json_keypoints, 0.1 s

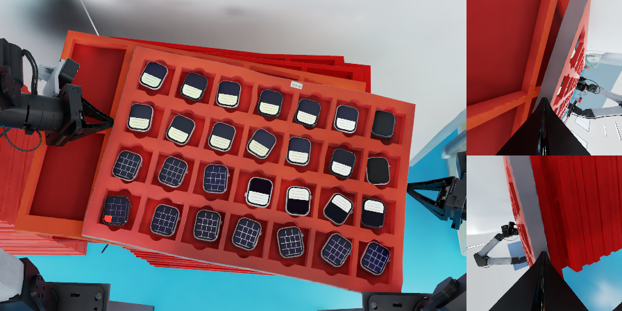R 222 -313 -34, 36 86 -37, -21 -31 -93, 0. L 312 235 26, 15 -74 -66, 21 -62 75, 0. Camera -2 0 850, 30 1 -95, 3 -100 0
{"right": {"points": [179.3, -416.2, 9.8, 224.6, -310.2, -25.0, 220.3, -316.4, -43.6]}, "left": {"points": [294.2, 324.0, 105.0, 314.5, 229.0, 33.8, 310.2, 241.5, 18.7]}}

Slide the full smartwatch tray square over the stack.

{"right": {"points": [188.9, -376.1, 24.5, 229.2, -263.8, 8.6, 224.3, -266.5, -10.6]}, "left": {"points": [279.3, 323.8, 121.9, 301.7, 217.9, 69.1, 295.9, 227.0, 52.3]}}
